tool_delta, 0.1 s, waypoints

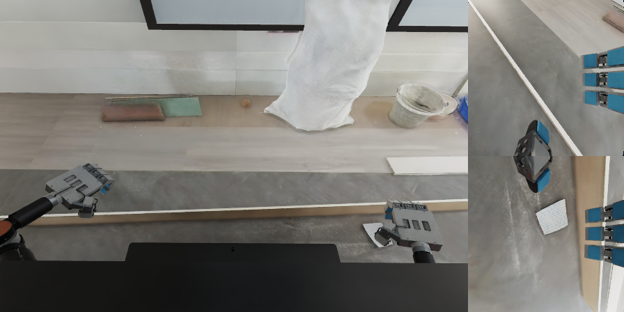R 558 809 247, 20 97 -16, -76 5 -65, 80, tips -100 -51 144, -124 -148 145, -98 -165 142, -69 -181 139. L -526 774 342, -50 86 -10, -5 9 99, 77, tips -102 53 142, -119 147 144, -91 162 142, -60 173 138. Base. Camera 953, 0 81 59, 100 0 0

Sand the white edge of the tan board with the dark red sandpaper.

R504495519502498495498i502503500m502503500r502503500 L505502505500500501501t500500500i500500500m500500500r500500500 B500500500
